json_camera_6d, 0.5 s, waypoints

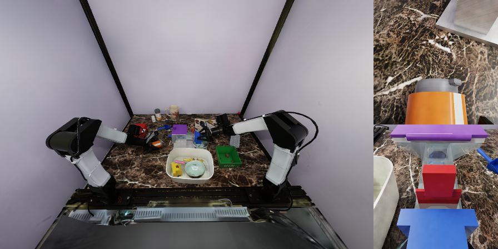R 84 79 716, -92 28 27, 2 -66 75, 42. L -228 149 776, 68 27 68, 41 62 -67, 80. Camera 643, 0 -76 -65
{"right": {"position": [0.084, 0.079, 0.716], "rotation": [-0.393, -0.700, -0.596, 0.023, -0.656, 0.755], "gripper": 0.042}, "left": {"position": [-0.228, 0.149, 0.776], "rotation": [0.601, -0.736, -0.312, 0.414, 0.620, -0.667], "gripper": 0.080}}

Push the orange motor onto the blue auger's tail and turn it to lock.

{"right": {"position": [0.084, 0.079, 0.716], "rotation": [-0.396, -0.700, -0.595, 0.023, -0.655, 0.755], "gripper": 0.031}, "left": {"position": [-0.228, 0.148, 0.775], "rotation": [0.596, -0.737, -0.317, 0.415, 0.621, -0.665], "gripper": 0.051}}
